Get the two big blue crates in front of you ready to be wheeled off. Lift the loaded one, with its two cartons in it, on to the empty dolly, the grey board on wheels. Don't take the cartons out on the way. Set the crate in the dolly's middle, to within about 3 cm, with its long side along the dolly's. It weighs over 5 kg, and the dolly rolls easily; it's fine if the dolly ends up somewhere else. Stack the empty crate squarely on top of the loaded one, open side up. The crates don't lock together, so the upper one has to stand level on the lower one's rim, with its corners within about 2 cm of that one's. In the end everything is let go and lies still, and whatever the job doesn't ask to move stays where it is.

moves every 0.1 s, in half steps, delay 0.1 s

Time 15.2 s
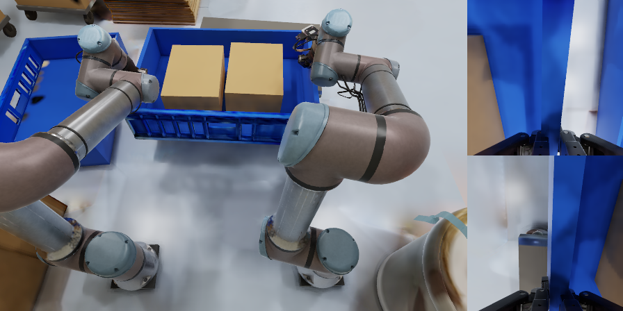C560 R569694458503590542400500506009 L407694446502591542400500506009

R520486542 L523486551
R522486544 L525486552
R520486545 L525486552503504500491
R520486545 L525486552
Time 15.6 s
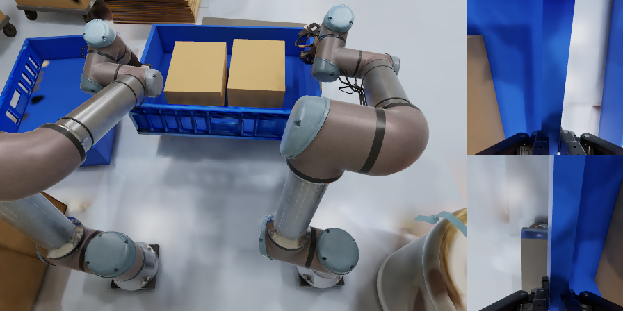C560 R571694463503591542400500507009 L409694451502590543400500506009

R520484545 L525486552
R519484544 L523486551
R519484544 L523486551
R519484544504502501491 L522486552
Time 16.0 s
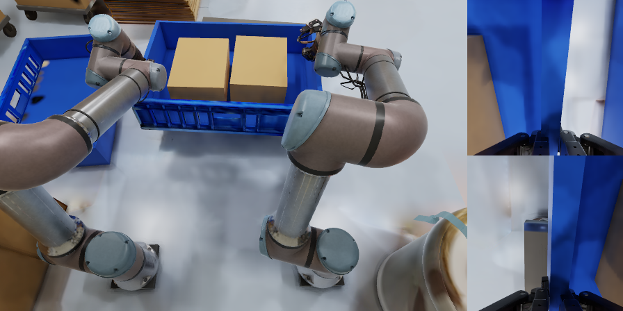C560 R574694467503591542400500507009 L411694457503591542400500507009

R519484544 L523486553
R520484545 L523486553
R520484545 L525486552
R520484545 L525486552504502499491
